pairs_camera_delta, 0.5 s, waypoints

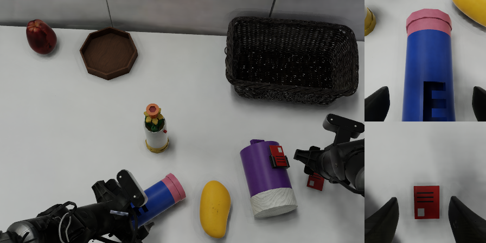R 298 96 938, 7 17 98, 95 29 -12, 51. L -90 174 884, 45 3 89, 56 77 -31, 79. Camera 951, 0 -41 -91

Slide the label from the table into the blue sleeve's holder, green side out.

R: position x=+6 y=+13 z=+46 rotation rx=-0.2 ry=+0.7 rz=+0.3 grip=-1 | L: position x=-3 y=+3 z=+1 rotation rx=-0.4 ry=-0.3 rz=+0.1 grip=+1
